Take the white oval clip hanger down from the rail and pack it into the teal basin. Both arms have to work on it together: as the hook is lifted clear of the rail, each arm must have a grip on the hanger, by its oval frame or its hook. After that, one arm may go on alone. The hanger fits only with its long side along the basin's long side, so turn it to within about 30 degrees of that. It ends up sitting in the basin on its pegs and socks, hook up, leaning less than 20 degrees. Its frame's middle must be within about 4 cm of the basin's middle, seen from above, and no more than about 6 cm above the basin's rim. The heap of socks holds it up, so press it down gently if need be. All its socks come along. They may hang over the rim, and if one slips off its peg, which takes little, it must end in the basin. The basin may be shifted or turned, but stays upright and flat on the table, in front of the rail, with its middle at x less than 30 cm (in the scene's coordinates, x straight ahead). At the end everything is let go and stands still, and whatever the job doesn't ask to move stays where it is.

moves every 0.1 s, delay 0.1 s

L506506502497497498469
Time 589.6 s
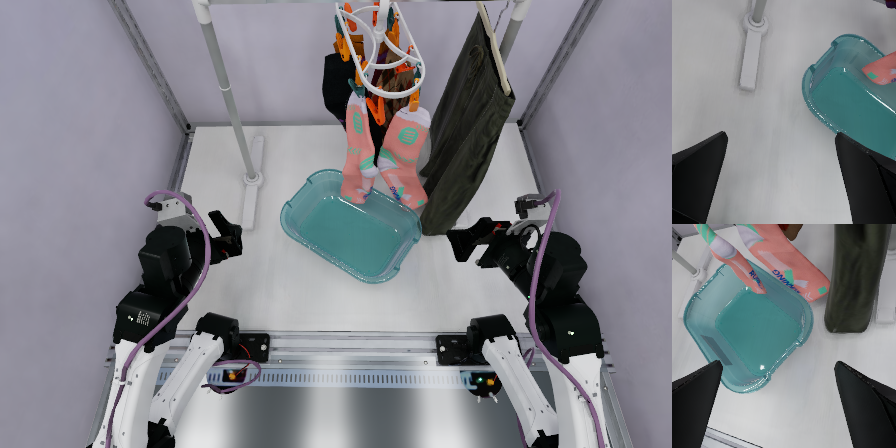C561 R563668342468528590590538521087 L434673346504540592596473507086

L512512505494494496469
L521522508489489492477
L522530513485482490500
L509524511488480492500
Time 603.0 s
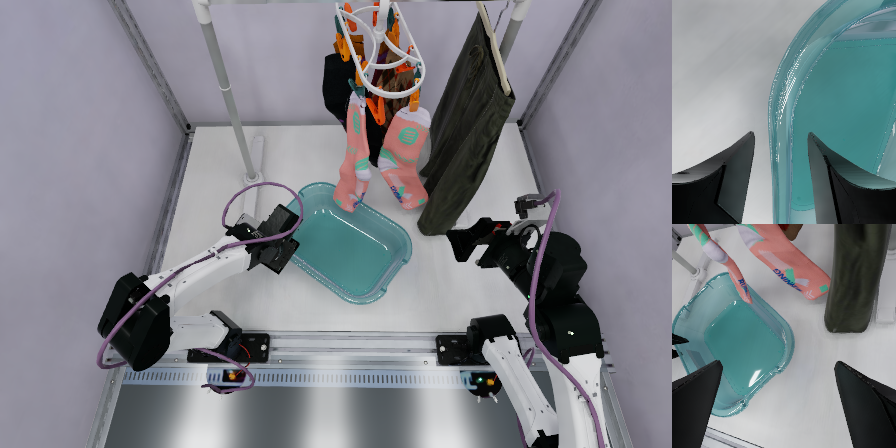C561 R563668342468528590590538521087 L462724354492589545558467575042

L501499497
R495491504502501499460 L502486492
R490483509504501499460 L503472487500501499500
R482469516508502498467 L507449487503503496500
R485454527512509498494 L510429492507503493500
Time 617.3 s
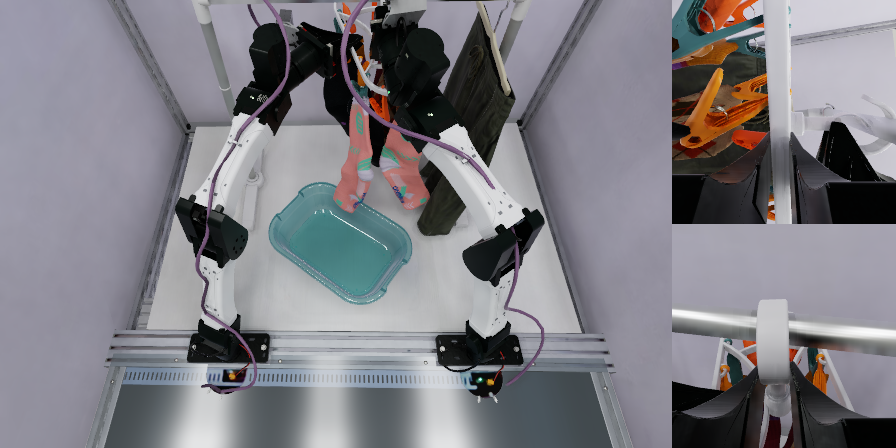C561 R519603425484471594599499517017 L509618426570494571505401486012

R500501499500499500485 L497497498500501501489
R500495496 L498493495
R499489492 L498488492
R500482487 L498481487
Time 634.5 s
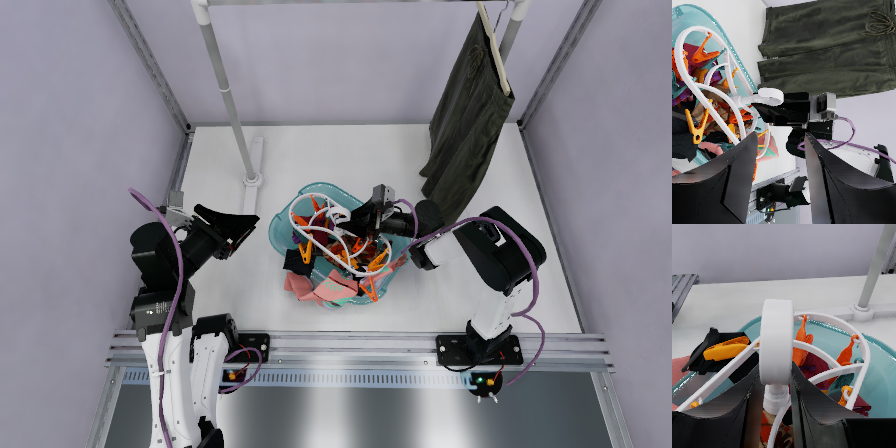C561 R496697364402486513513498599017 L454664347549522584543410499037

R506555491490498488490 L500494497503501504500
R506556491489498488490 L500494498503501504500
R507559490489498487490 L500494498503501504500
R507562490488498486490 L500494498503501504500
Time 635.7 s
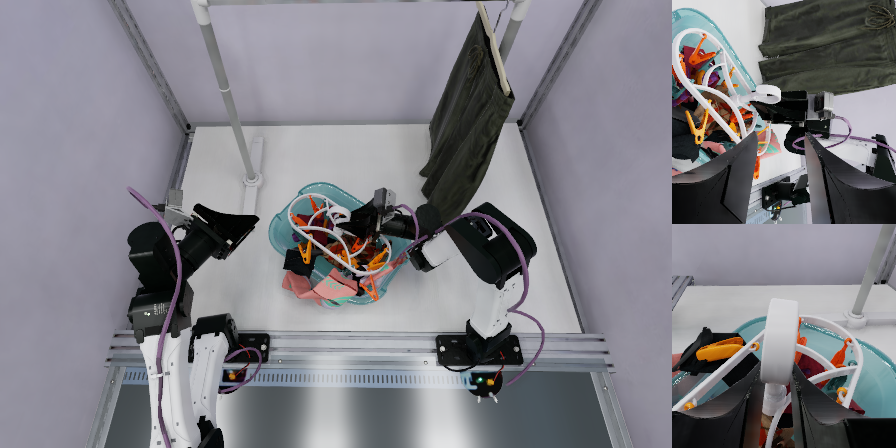C561 R496697365402483513514494599017 L454662346550522584546411495037

R507562489485497485490
R507562489485497485490
R507562488485497485490
R507562488485497485490
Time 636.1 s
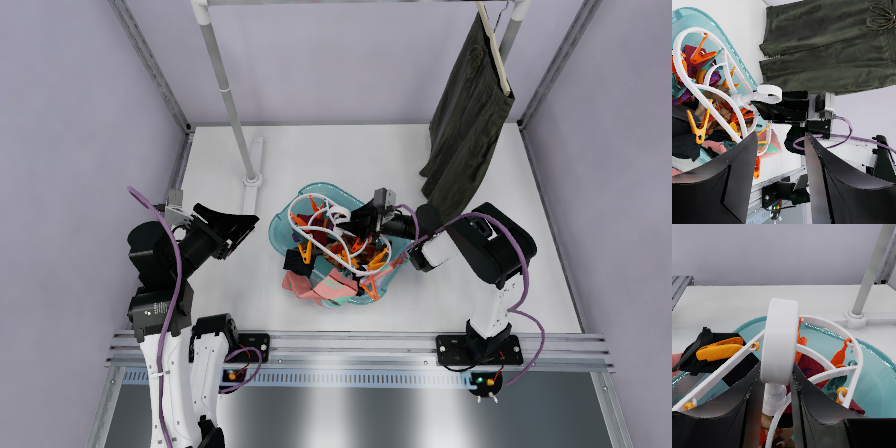C561 R496697365402483513514494599017 L454662346550522584546411496037

R507562488485497485490
R507562489485497485490
R500500500500500500490
hold
R500503500
R501504500
R501489501
R501474501
R501474501499500499534
R501476501500500500534
R500480502503500502531
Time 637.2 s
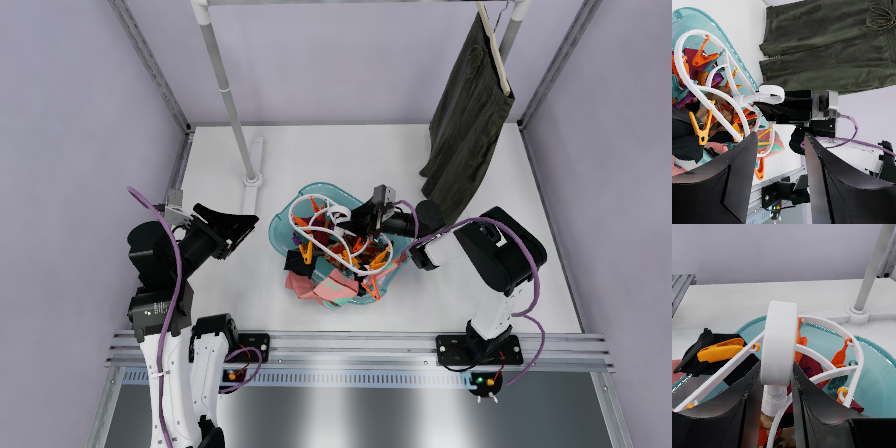C561 R496694364402485513514495599033 L454662346550522584546411496037

R500492503
R500496502
R500495502
R500495502
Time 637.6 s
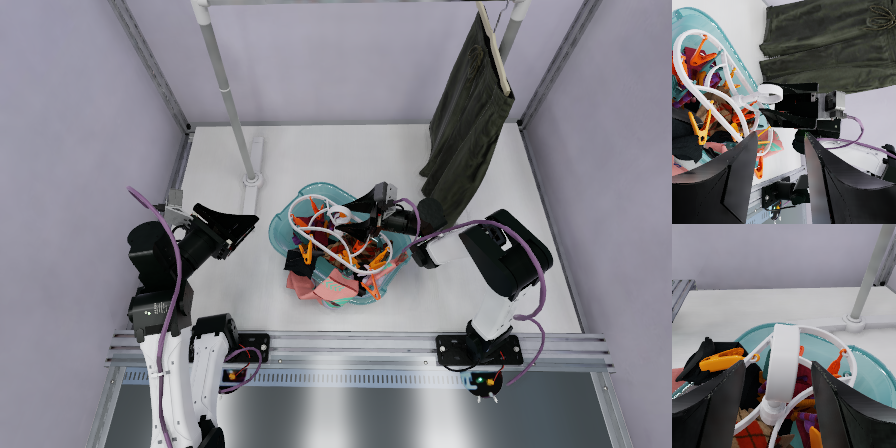C561 R496692364402484513514494599050 L454662346550522584546411496037

R506487501498500498500
R512478500496499496500
R521463496494499492500
R527453493493498488500
R528455487491497482500
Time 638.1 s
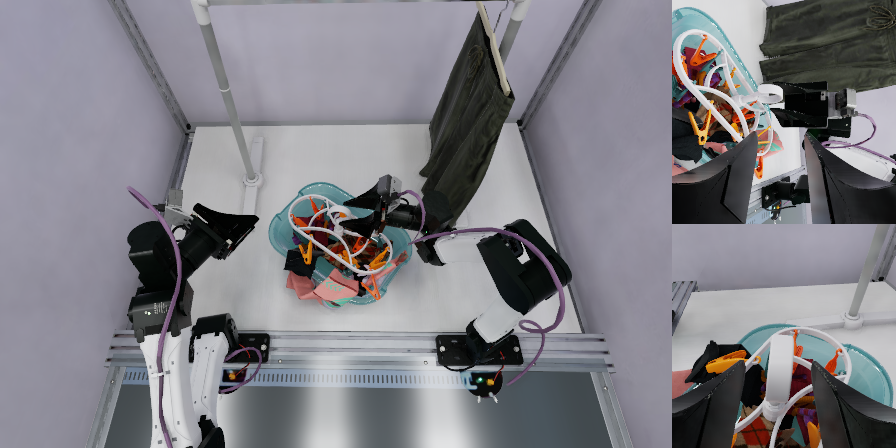C561 R499684365402488515516497599050 L454662346550522584546411496037

R527464481489497476500
R525478476486497472500
R526488473483497468500
R525494473484498470500
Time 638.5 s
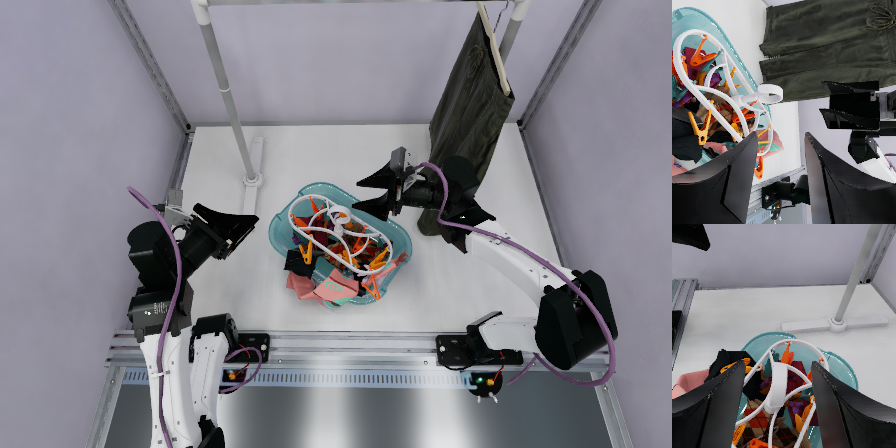C561 R506664362401500516516494599050 L454662346550522584546411496037

R525493473486498473500
R520500476489498480500
R515511481491498486500
R510520487492498491500
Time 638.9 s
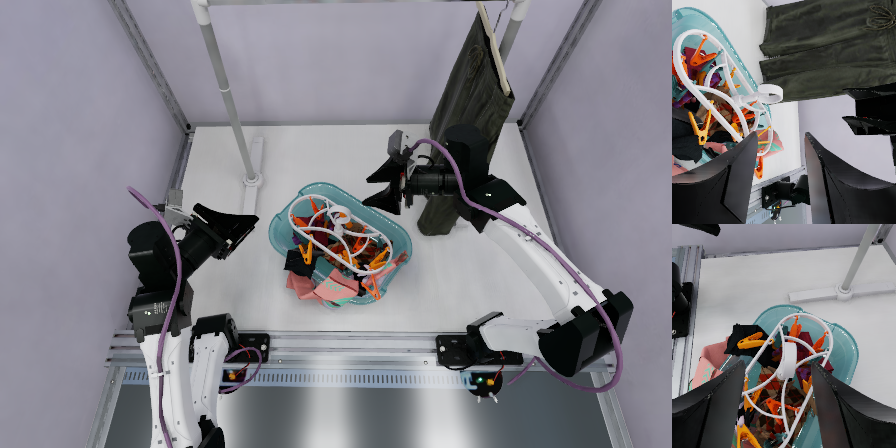C561 R511657358403521515515497599050 L454662346550522584546411496037

R506516492494498494500
R503507496497498498500
R501503498
hold
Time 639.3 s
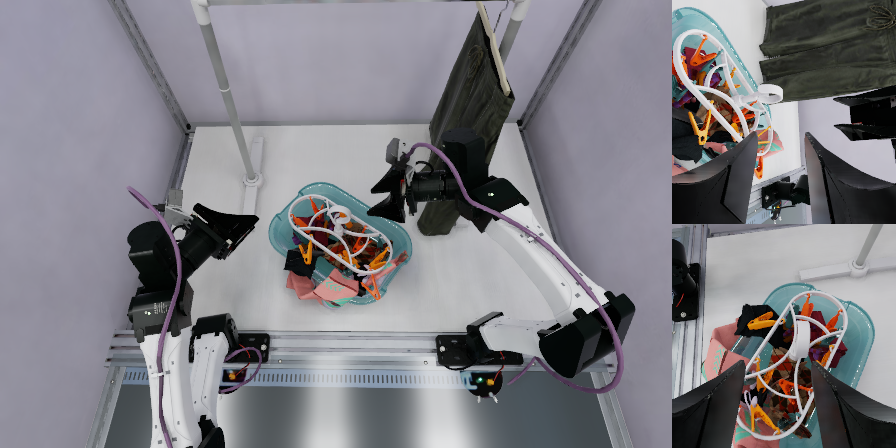C561 R513662356405528513515502599050 L454662346550522584546411496037

hold
hold
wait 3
R499499497
R499499497
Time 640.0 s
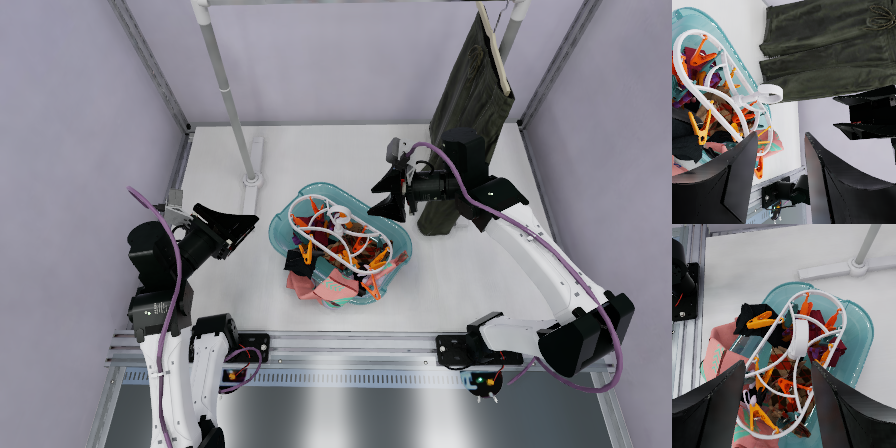C561 R513662356405529513515503599050 L454662346550522584546411496037

R500498498
R500499498
R500499498
R500499498
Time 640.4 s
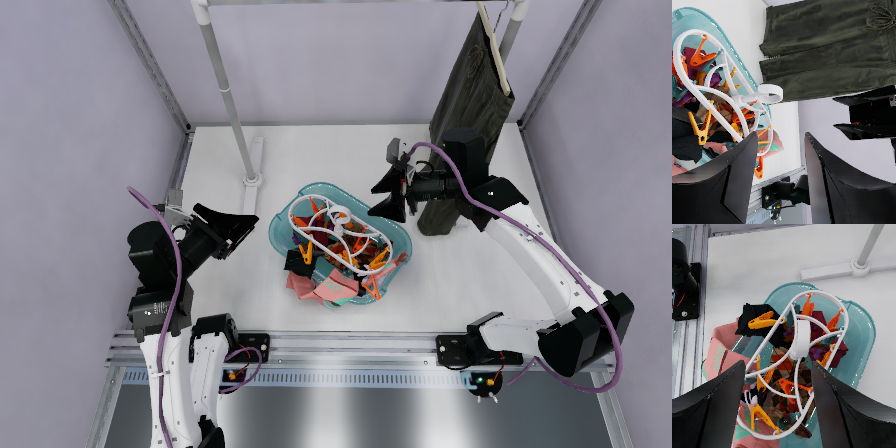C561 R513662356405528512514503599050 L454662346550522584546411496037

R500499498
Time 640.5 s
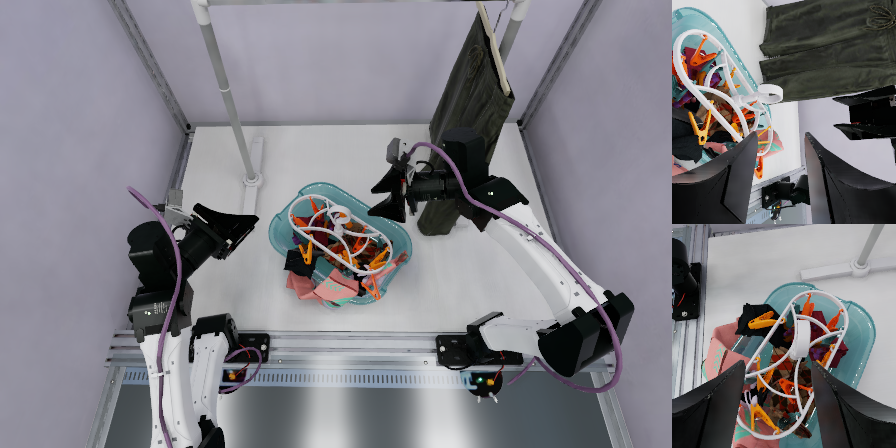C561 R513662356405528512514503599050 L454662346550522584546411496037

done
